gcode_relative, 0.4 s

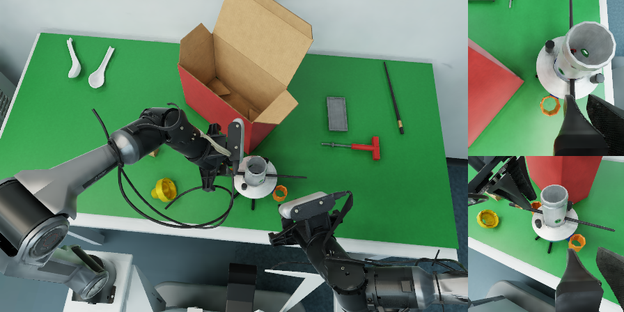R 147 -106 161, 68 34 -65, 40 -91 -5, 29. L 236 24 131, 0 -51 -86, -100 1 0, 20. Camera -30 1 861, 38 2 -93, 7 -100 0

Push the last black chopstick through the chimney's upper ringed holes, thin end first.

T1 G91 G1 X-0.7 Y0.3 Z0.0 A0.0 B0.0 C0.0 S30.4
T2 G91 G1 X-0.8 Y11.9 Z19.9 A0.0 B0.0 C0.0 S20.3
